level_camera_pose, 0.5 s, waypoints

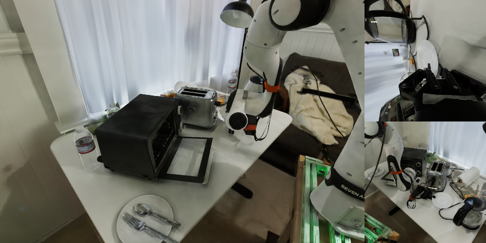R 295 537 895, 19 50 84, -12 86 -49, 28. Camera 563, 1 52 85, 100 -2 0
R574634474519550584488586451028

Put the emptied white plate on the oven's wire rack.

R573636473519551584489586450000
